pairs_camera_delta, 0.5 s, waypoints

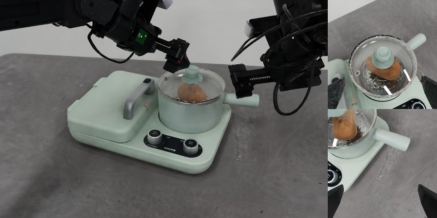R 189 -34 659, -13 38 92, 97 -14 19, 91. L 8 -108 697, 54 21 82, 72 40 -57, 90. Camera 562, 0 -81 -58

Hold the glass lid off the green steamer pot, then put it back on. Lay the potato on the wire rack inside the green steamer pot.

R: position x=+0 y=+0 z=+0 grip=+1 | L: position x=-1 y=+2 z=+0 rotation rx=-0.2 ry=-0.3 rz=+0.3 grip=+1
